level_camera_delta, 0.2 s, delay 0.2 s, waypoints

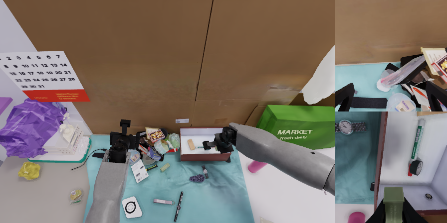R 275 819 414, 0 99 17, -17 -17 97, 19. L -209 722 437, -7 61 79, 99 15 -3, 89. Base. Camera 968, 0 77 63, 100 1 0

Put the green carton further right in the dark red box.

R483498523502504503481 L500500500500500500500 B500500500
